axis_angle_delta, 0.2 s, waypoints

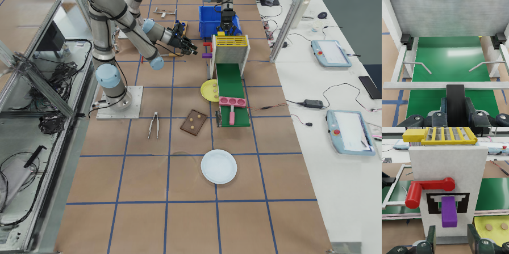R 461 -123 186, 86 -2 -50, -2 -100 0, 42. L 670 45 126, 0 -70 -71, -100 2 -1, 25. Camera 427 -1124 998, 0 50 -87, 100 -1 -1

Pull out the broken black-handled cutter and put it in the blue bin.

right position: 0.0 0.0 0.0; rotation: -0.81 0.46 -0.36 0.1; gripper: 4.2
left position: 0.0 0.7 0.2; rotation: -0.65 0.67 0.36 0.3; gripper: 0.0
